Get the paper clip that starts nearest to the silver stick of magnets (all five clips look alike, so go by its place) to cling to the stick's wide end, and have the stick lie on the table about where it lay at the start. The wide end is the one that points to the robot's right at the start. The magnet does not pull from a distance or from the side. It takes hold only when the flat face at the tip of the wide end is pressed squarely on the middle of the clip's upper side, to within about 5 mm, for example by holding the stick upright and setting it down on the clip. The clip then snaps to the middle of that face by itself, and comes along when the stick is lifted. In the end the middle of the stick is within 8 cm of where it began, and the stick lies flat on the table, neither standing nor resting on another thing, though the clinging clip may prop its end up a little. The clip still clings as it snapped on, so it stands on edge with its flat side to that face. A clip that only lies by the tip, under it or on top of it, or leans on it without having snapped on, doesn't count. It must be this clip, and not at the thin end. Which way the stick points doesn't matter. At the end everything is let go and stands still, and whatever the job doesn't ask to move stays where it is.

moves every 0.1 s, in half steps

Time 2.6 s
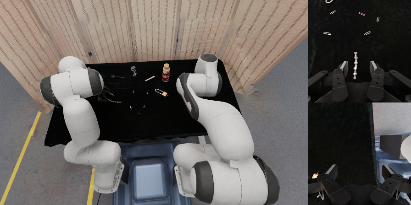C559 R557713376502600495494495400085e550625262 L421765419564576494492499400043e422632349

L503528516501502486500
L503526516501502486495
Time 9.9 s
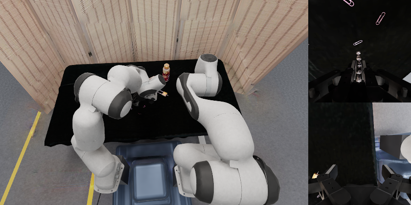C559 R557713376502600495494495400085e550625262 L458763407436577500495497400011e454629336

L502490508509500525490
L495488510509500519490
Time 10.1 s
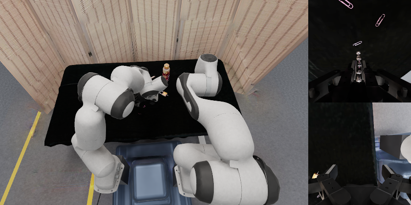C559 R557713376502600495494495400085e550625262 L459764407433575501495497400011e456630337

L493486512507500514490
L489482511507500512490
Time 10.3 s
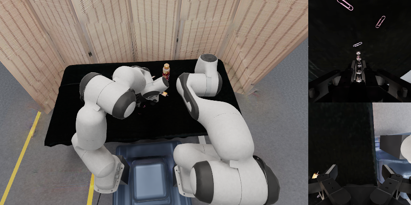C559 R557713376502600495494495400085e550625262 L459764407432574501495497400011e457630337

L487480511507500510490
L487480509507500510490
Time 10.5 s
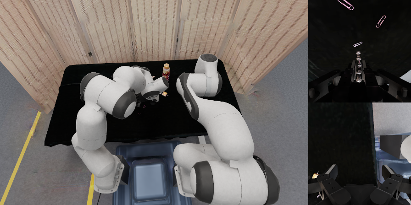C559 R557713376502600495494495400085e550625262 L459764407432573501495497400011e457631337

L489480509507500510490
L487482509507500510490
L489482509508500508490
L489482509508500508490
L489482509508500508490
L489482509508500508490
L489482509508500508490
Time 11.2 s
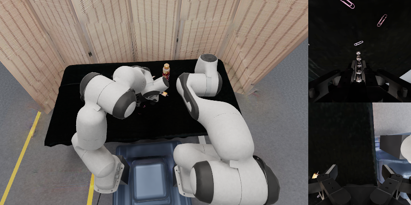C559 R557713376502600495494495400085e550625262 L458763408431573501495498400011e457631337

L492484506506500508490
L494488504504500506490
